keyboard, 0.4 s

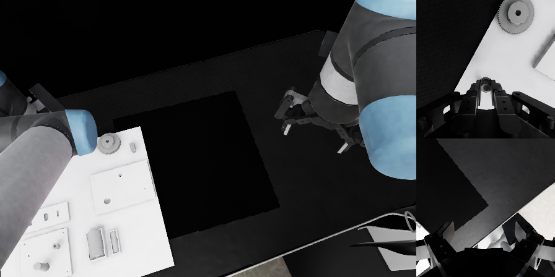R 180 473 235, 1 100 -3, 93 -1 -38, 85. L -386 697 314, 0 100 0, 74 0 -68, 14. Camera 775, 0 90 44, 100 0 0

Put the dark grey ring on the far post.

L> a6 f9 x14
